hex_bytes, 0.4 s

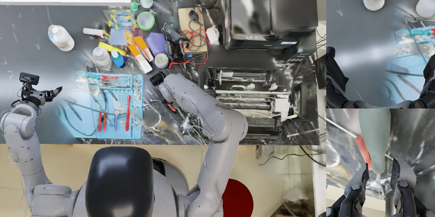R 52 1434 229, 2 100 -3, 82 0 58, 36. L -495 1311 276, 17 62 76, 98 -1 -20, 121. Camera 1484, 0 99 13, 100 0 0

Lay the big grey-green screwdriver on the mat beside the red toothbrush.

8057F88FF800800800BBD800800800800800800000
